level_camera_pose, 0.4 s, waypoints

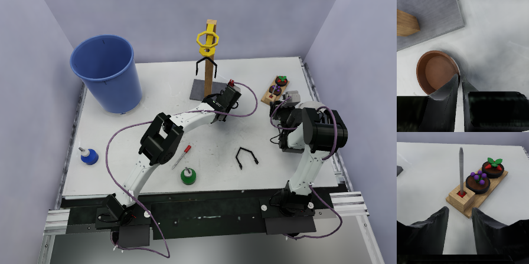R 342 887 620, -12 9 99, 99 0 12, 36. L 86 924 592, 13 75 65, 87 23 -44, 4. Camera 957, 0 88 47, 100 0 0
R585722405488509599599500512036 L521731398513575565587523456004

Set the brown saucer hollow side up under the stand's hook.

R585722405488509599599500512035 L517732400507573568587528460000
